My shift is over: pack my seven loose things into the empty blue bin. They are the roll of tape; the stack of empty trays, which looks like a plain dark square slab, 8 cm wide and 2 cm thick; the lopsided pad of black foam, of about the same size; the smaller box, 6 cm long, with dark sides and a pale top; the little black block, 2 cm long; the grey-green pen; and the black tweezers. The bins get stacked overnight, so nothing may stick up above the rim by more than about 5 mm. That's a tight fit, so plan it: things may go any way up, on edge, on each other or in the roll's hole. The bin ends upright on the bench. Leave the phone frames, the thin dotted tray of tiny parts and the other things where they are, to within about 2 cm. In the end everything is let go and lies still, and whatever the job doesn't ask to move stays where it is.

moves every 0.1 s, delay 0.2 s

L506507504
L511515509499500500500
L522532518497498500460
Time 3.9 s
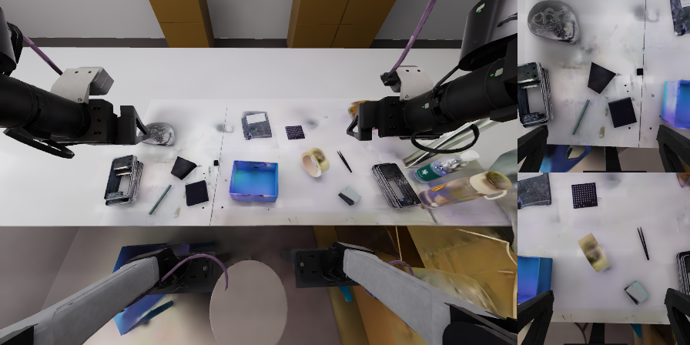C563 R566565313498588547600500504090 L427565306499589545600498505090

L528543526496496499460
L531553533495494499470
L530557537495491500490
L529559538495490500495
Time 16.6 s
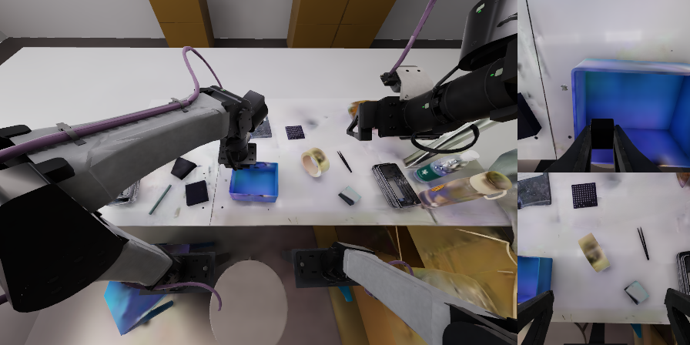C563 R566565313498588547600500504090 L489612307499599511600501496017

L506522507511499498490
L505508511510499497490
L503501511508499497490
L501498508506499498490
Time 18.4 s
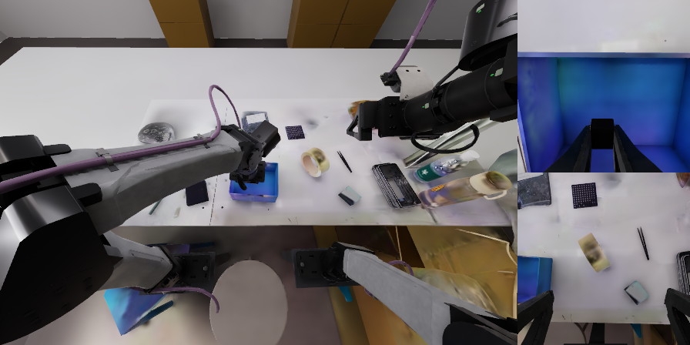C563 R566565313498588547600500504090 L492621306501598521600500496017

L501538503
L501539503
L502536503
L503522505
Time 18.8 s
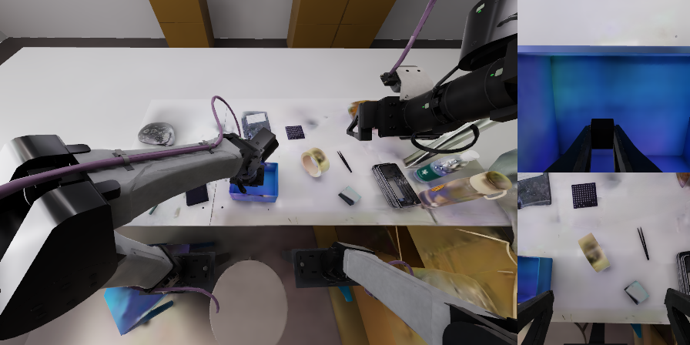C563 R566565313498588547600500504090 L491629305500598521600501496017

L503513505
L502509504
L500509501
L499509500
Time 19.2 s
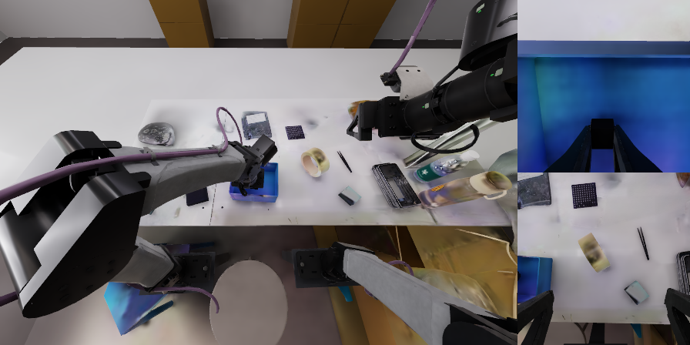C563 R566565313498588547600500504090 L492632307502597523600499496017

L498509500
L498508499
L499505499
hold
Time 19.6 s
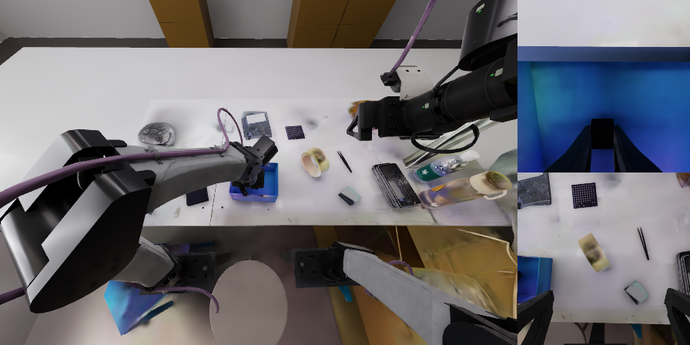C563 R566565313498588547600500504090 L492634306501598521600500496017

hold
hold
L500501500499500499516
L500501500499500499516
L501500500499500499513
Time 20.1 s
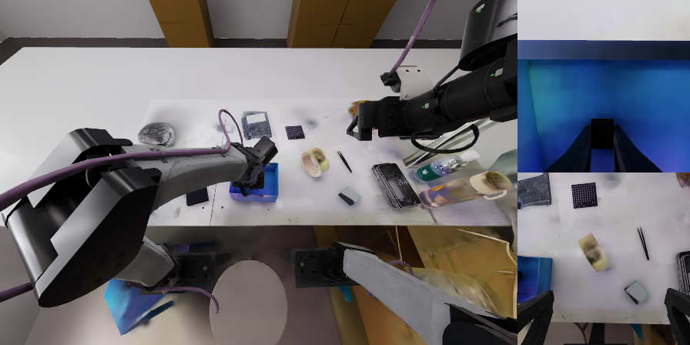C563 R566565313498588547600500504090 L492634306500598521600500496018

hold
hold
hold
R507506497499499500482 L501492500500501500500
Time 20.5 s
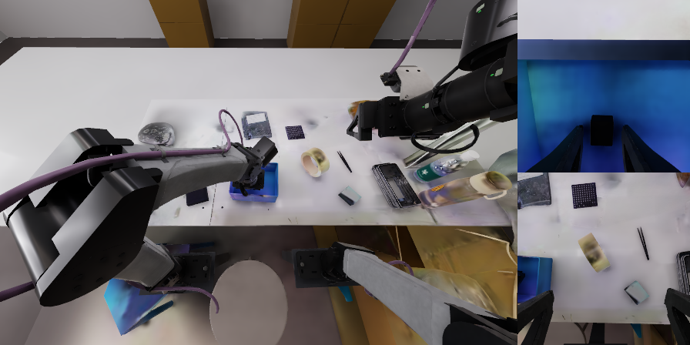C563 R566565313498588547600500504090 L492635306501598521600500496031

R513513495498499500482 L500484501
R523522491495497499490 L500468501
R527526488494494499500 L501452502
R529528488493492499500 L505439501504502499500
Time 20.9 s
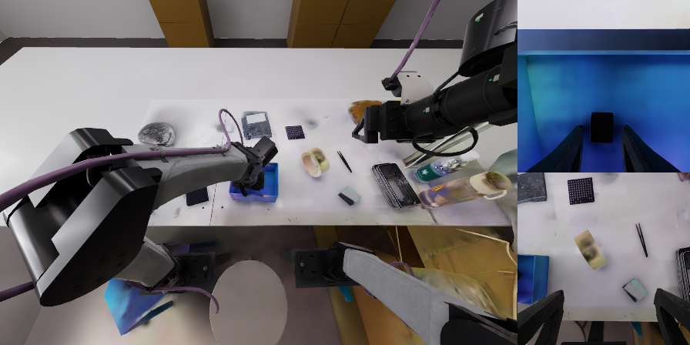C563 R569568311499590544600500503073 L492634306500598519600501495031

R528530488492489499500 L507432499506504499500
R526531490491488499500 L514438496510509499500
R526532490490487499500 L520445494513514500500
R527532489490487499500 L530456494518518499500
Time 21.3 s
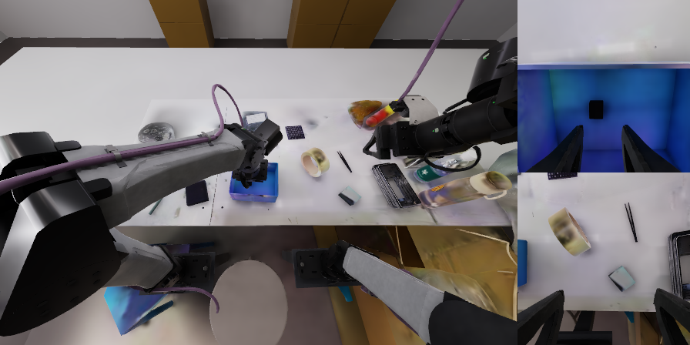C563 R581579306498594534600499506072 L496616308504597524600498493031

R528532488490488499500 L538462498522521497500
R529533487491489499500 L545468503526523494527
R529533486491489498500 L550473507529524490527
R526529487493491498500 L551479508529524488514
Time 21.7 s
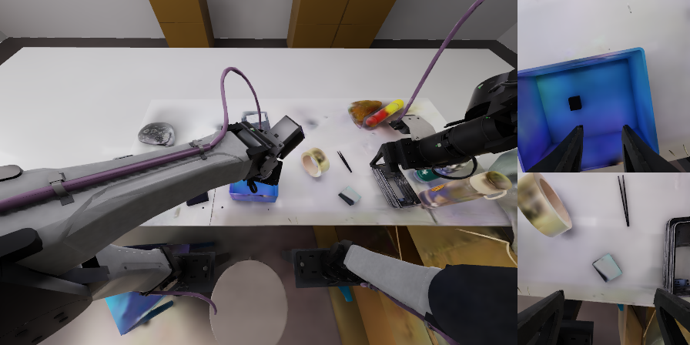C563 R591589302496597524599500514072 L508608305513592536595499470044

R522524489494492498500 L553481509530525485500
R513515493496494499500 L558479512530525481500
R506509495497495499500 L562476512530526478500
R501505496498497500500 L566475513528526474500
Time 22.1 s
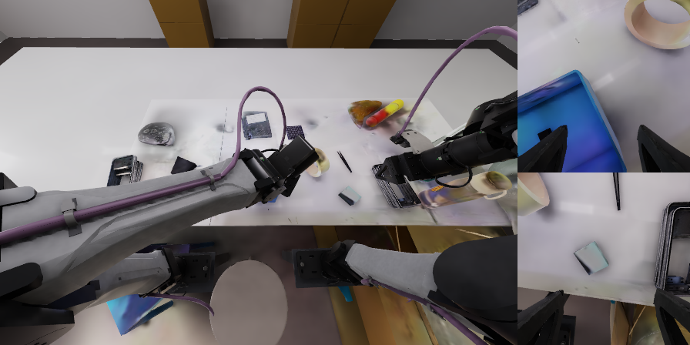C563 R598596299497598519598500520072 L521610304531582548584500446057

R499504496498498501500 L570479512526527473500
R498504495 L568490511522525474500
R498504495 L565496510520524476500
R498503495 L555493509517519478500
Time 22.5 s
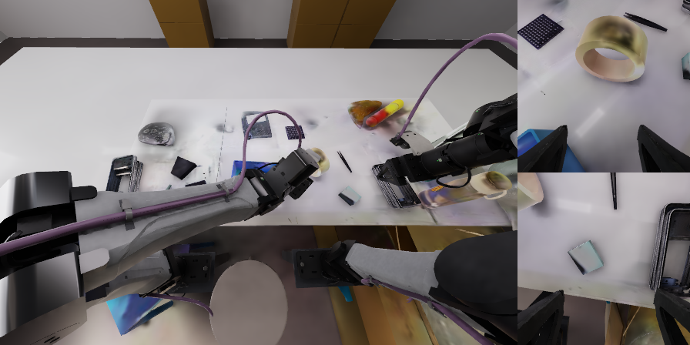C563 R599597300497598519597499522072 L537612307556564552569499427057

R499502497 L547487507514516480500
R499502498 L533478504511511483500
R499502498 L523473503509507486500
R499501498 L516471504508504489500
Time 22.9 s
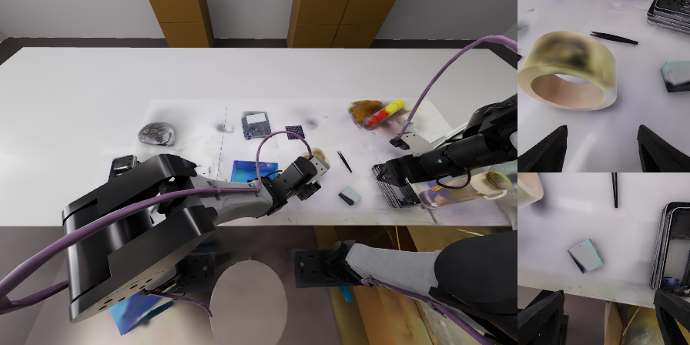C563 R599597299497598518597499523072 L549619308571553547556499417057

R499501498 L513474504506502491500
L510479503505502493500
L509480503504501493500
L508482503504501494500
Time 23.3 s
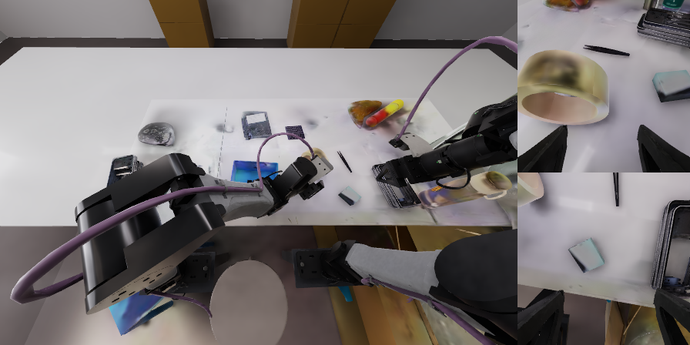C563 R599597299496598517597500523072 L551616309574548547554499416057

L506486502503501495500
L504491501502501497500
L502495500
hold
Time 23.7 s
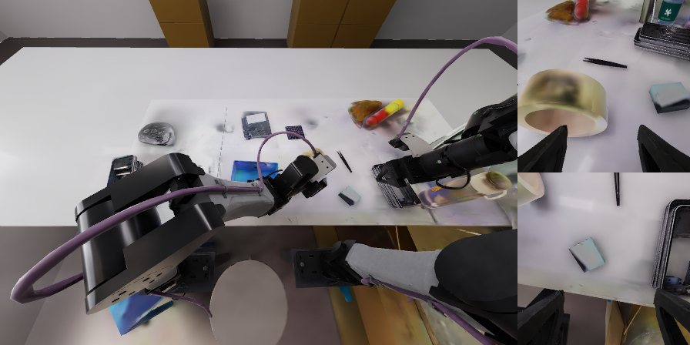C563 R598597299496598517597500523072 L553613310577543547553499415057

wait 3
L502507502
L506514504
L510523507
L511532508498499501500
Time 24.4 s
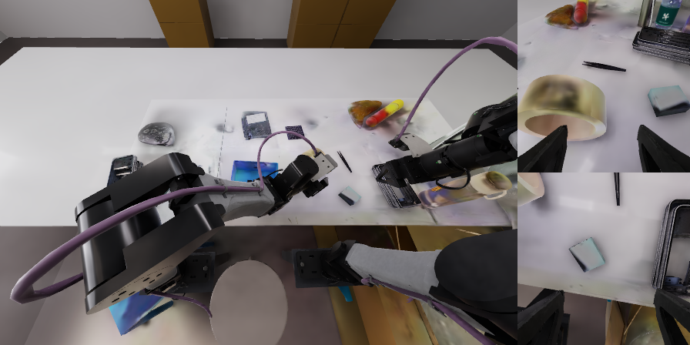C563 R598597298496598517597500523072 L554612310578541547552499415057

L511536509
L511533510
L511527510
L510524510
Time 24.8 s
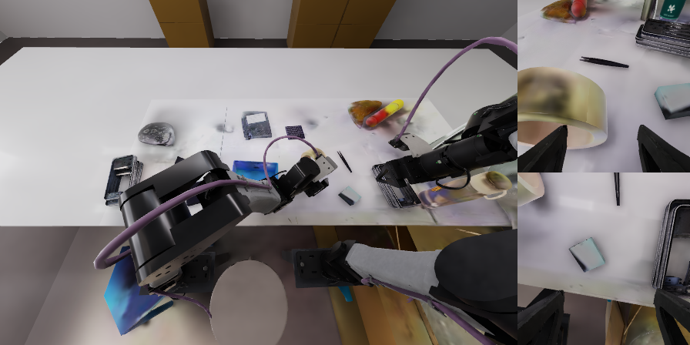C563 R598597298496598517597500523072 L558621313577543547552499415057

L506518507
L502513504
L498510502
L498509502
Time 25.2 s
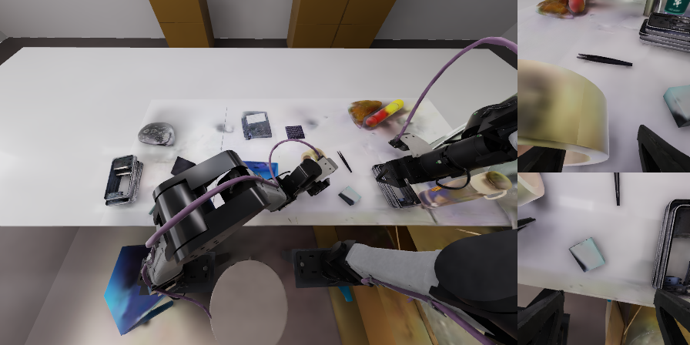C563 R598597298496598517597500523072 L561624315578542547552499415057

L497510501
L497510501
L497510501
L498509501
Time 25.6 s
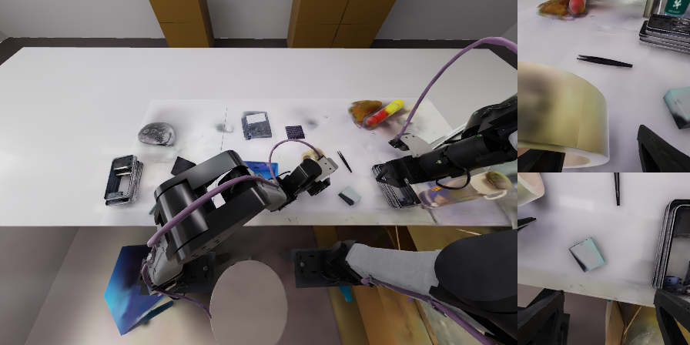C563 R598597298496598517597500523072 L561624315578541547552499415057

L498506500
L499502499
hold
hold
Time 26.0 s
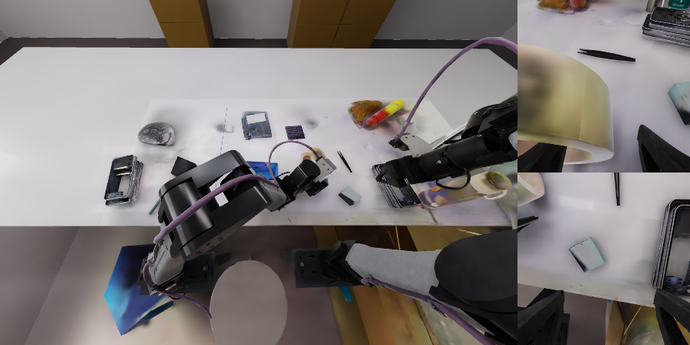C563 R598597298496598517597500523072 L561627315577543547553499415057

L500500500500500500460
L500500499500500500460
L500500499500500500462
L500500499500500500482
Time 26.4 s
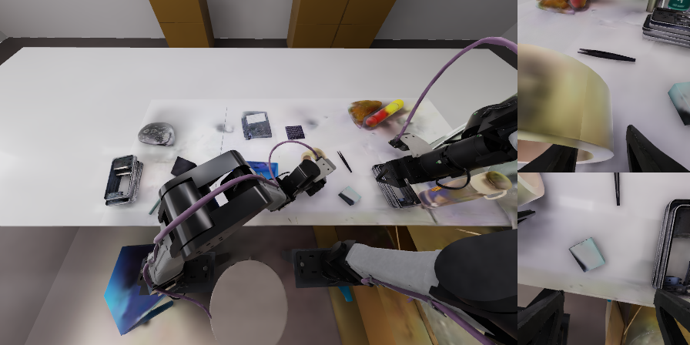C563 R598597298496598517597500523072 L561627315577543547553498415018

L500501499500501501484
L499502499500501501485
L500502499500501501485
L500501499
L500501499
L500502499
L500501499
L500501499
L500501499
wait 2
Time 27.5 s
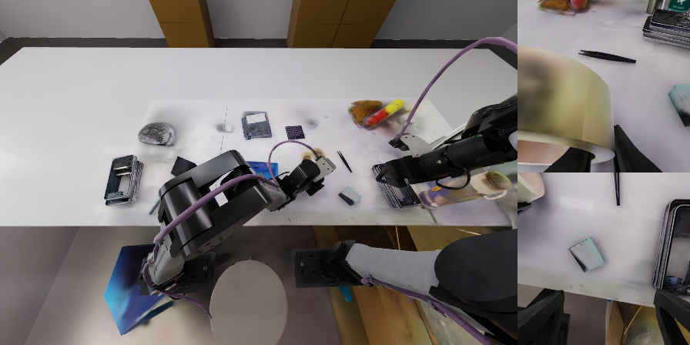C563 R598597298496598517597500523072 L561626315577542548553498415017

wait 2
L499493499
L498484499
L494468499
L491451498
L486438499499495502490
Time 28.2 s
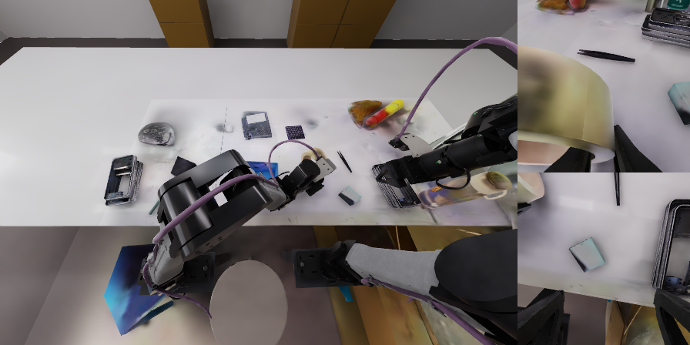C563 R598597298496598517597500523072 L560626315577545546552499414017

L484427501498490504490
L478428503494482509490
L474434505491476514490
L465447504486471518490
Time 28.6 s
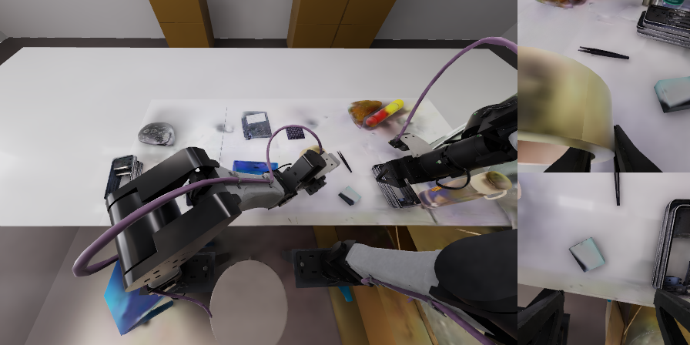C563 R598597298496598517597500523072 L555614312571555544555497416017

L456461499482468522490
L445477497477466524490
L438486496475464525490
L436497495472464525490
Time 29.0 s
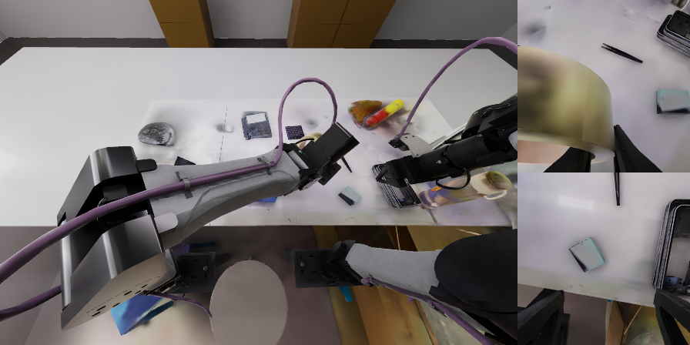C563 R598597298496598517597500523072 L549599312549574546573494432017

L436510493469464525490
L432518491467465524490
L433517487465466521490
L436514483465467516490
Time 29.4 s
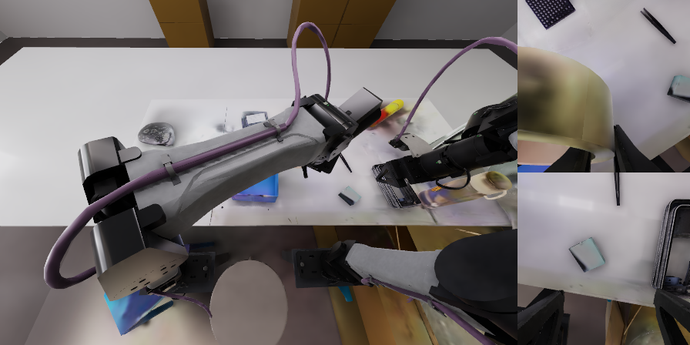C563 R598597298496598517597500523072 L536597311521593532591493460017

L441511481465468513490
L444514479466471510490
L447517479468473507490
L457517481474479505490
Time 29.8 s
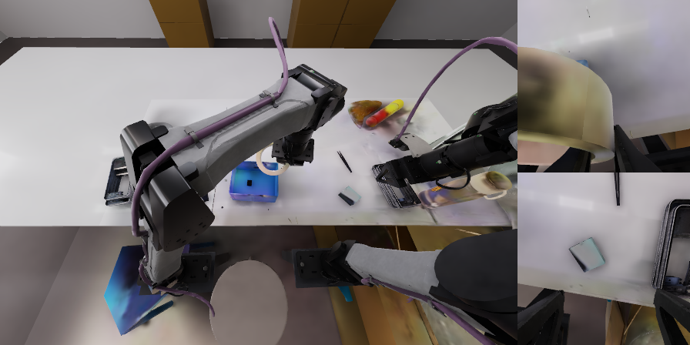C563 R598597298496598517597500523072 L519602309505600501600495492017

L465518481479484505490
L479508485487491503490
L488501488493495503490
L493497491497497503490
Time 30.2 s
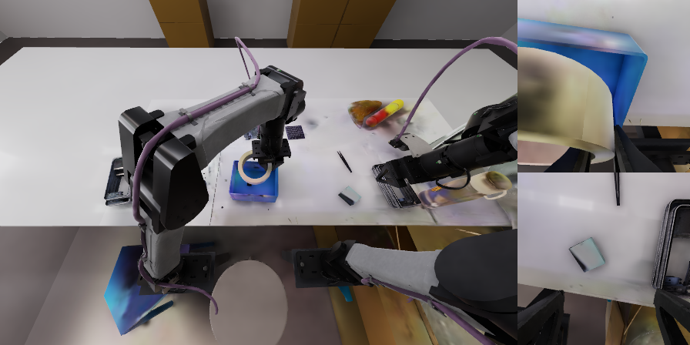C563 R598597298496598517597500523072 L508608307505598479599498512017

L493496492498498504490
L492496493499498504490
L492496493499498504490
L492496494499499504490
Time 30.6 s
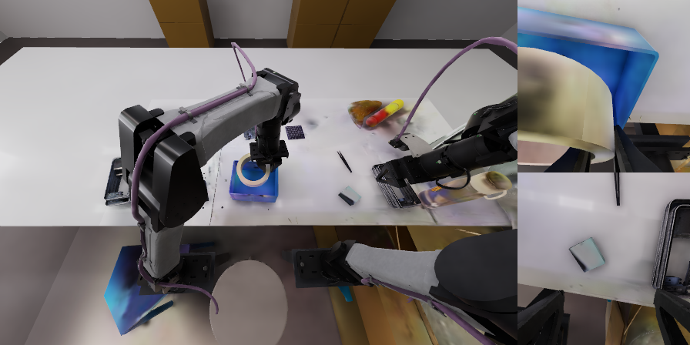C563 R598597298496598517597500523072 L508608306506597478599497513017

L494495495500500503490
L495494497
L497495498
L497495500
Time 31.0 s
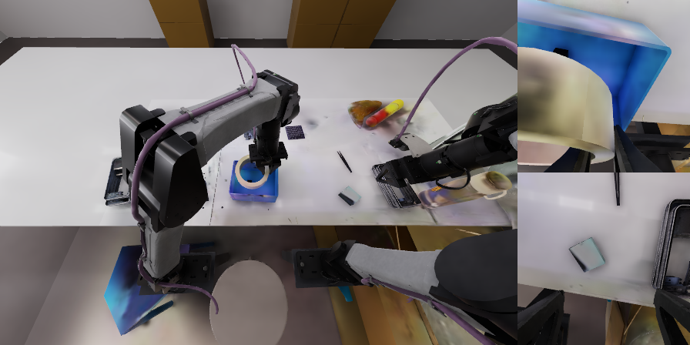C563 R598598298496598517597500523072 L507609304504597475599500514017

L498496501
L499498501
hold
hold
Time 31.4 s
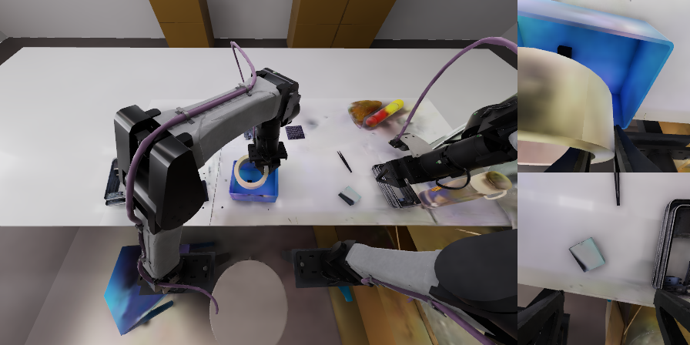C563 R598598298496598517597500523072 L506607304503597477599500514017

hold
L501504499
L501507497500502499490
L502515498
L504520501
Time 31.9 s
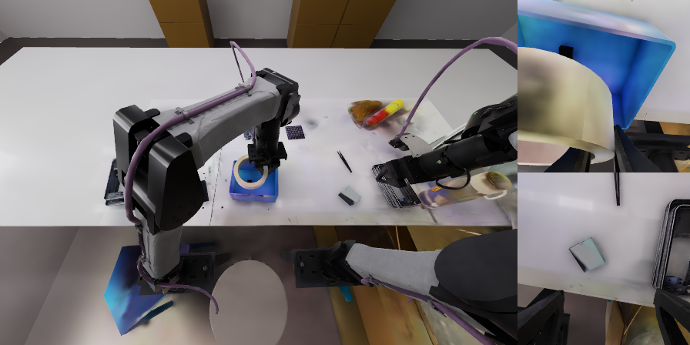C563 R598598298496598517597500523072 L506608303502597476599501514017

L504526505502501498490
L504530507503501498490
L503531507503501497490
L503531508503501497490
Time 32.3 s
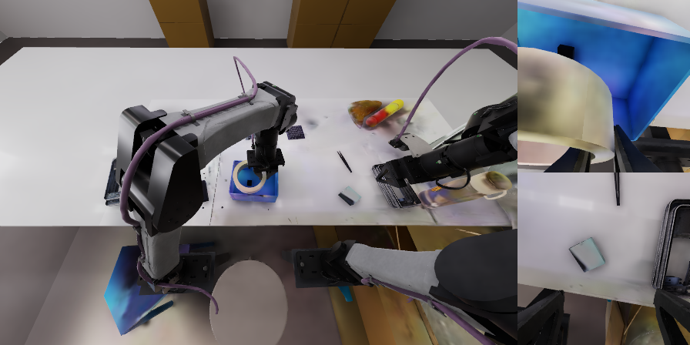C563 R598598298496598517597500523072 L505615302501597474599503514017

L502530508502501497490
L502528508502501497490
L501524507502501498490
L500522506
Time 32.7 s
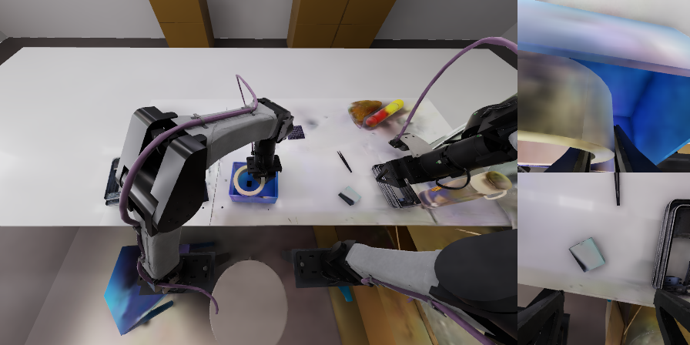C563 R598598298496598517597500523072 L504623301502597476599502513017

L500516507
L500512506
L500510506
L499509505
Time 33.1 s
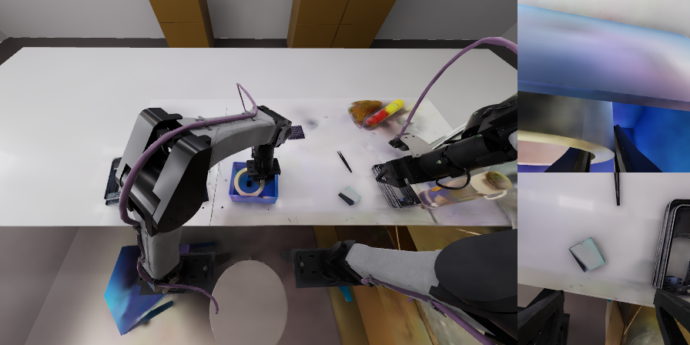C563 R598598298496598517597500523072 L504626302502597477599501513017

L499509504
L499508504
L499508503
L499508502
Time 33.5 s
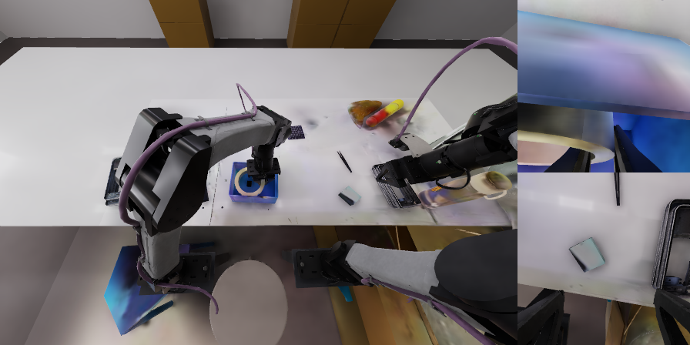C563 R598598298496598517597500523072 L504626303503597478599500513017

L499507500
L500506499
L500504499
hold
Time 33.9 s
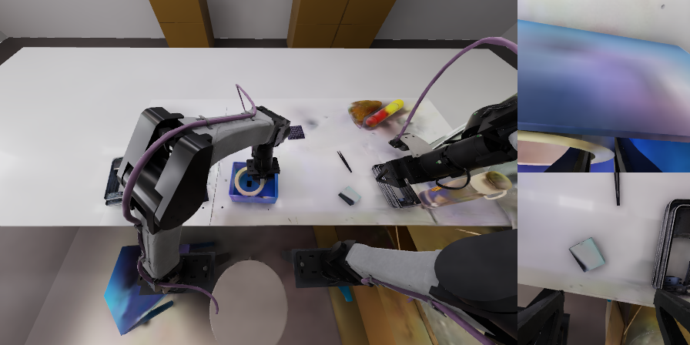C563 R598598298496598517597500523072 L504628303503597478599500512016

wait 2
L498500498
L495500497
L495500497
L496500497
L496500497
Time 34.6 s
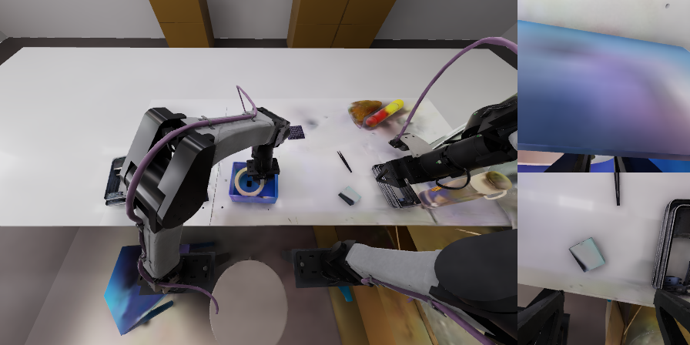C563 R598598298496598517597500523072 L504628303503597477599500513016

L496500497
L496500497
L496500497
L496500497
L496500497
L496499497
L496498497
L496498497
L496498497
L496498497
L496498497
L497498497
L498498498
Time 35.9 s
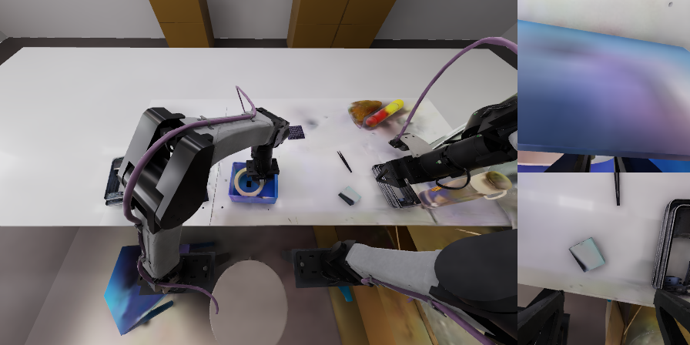C563 R599598298496598517597500523072 L503628302503597477599500513016

L499497500
L500497500
L500497501
L500497501
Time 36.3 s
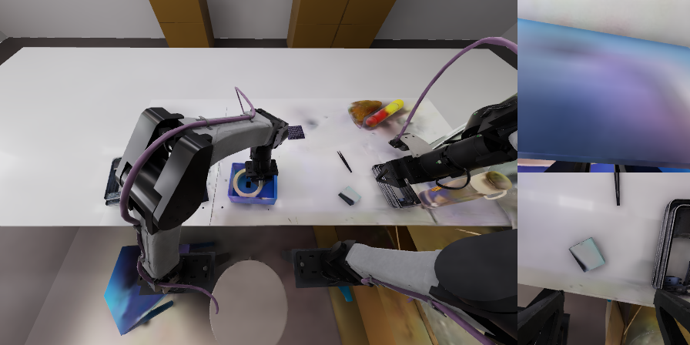C563 R599598298496598517597500523072 L503629302502597476599501512016

L501497501
L501497501
L501497501
L501497501
L500497501
L501497501
L501498501
L501498501
L501497500
L501498500
L501498500
hold
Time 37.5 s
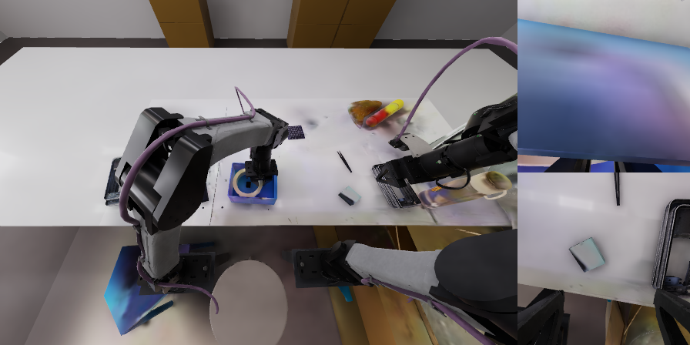C563 R599598298496598517597500523072 L503628302502597477599501512016

hold
hold
L501500500500500500519
L501500500500500500519
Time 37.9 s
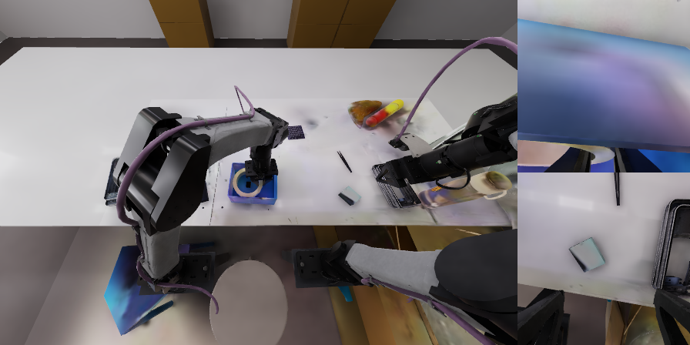C563 R599598298496598517597500523072 L503628302502597477599500512016

L501500500500500500516
L502501501
L502502502
L502502502
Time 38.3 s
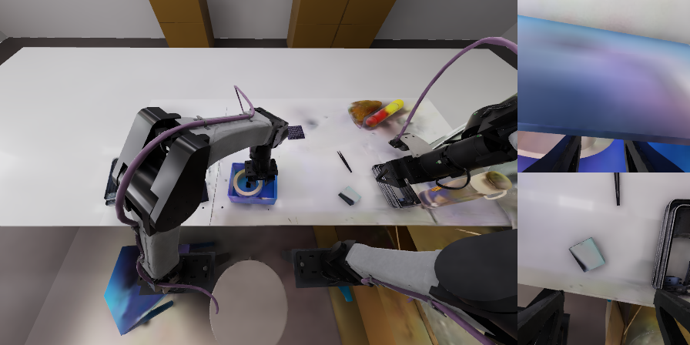C563 R599598298496598517597500523072 L502627302502597477599501512034

R496507500500497500500 L502495503
R492515499500494500500 L501488504
R487528497499486499500 L501472503
R484534497500480498500 L500459500501501500500
R483536500501473497500 L495449498504506501500
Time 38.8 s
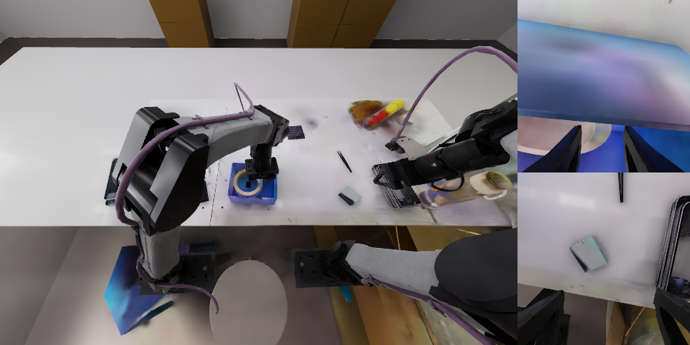C563 R597603297494599514597503526072 L503625303503597478599500512034

R486535502503470496500 L490446496507511502500
R491534504504471495500 L478450494511517503500
R493534505504472496500 L468456493514522503500
R497530506503477496500 L457470492516527502540
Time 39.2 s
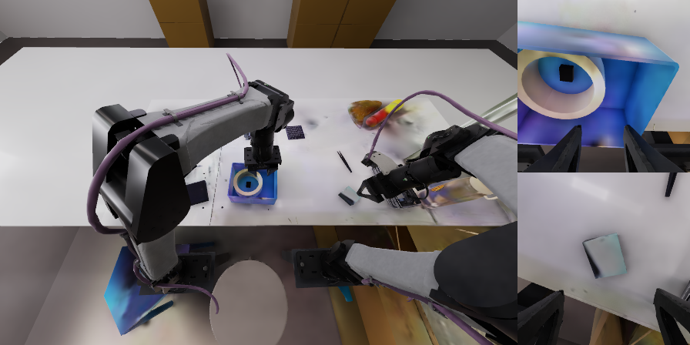C563 R590616295490599510587504549072 L502607305504599486600497506034

R499527507502482497500 L449483493518530502540
R501516506502488497500 L448497497520532500536
R501508505502492497500 L451503506522533497517
R500502504502495498500 L456505510524534493509
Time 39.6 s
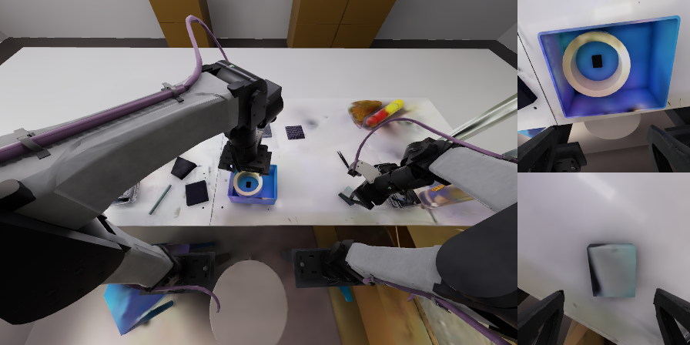C563 R589625295489599509577502563072 L487597298503600501598498479081

R499501502501496499500 L461504512525536491500
R498501501 L463502512524537488500
R497501500 L467501511523539486500
R497500500 L469501510521540484500
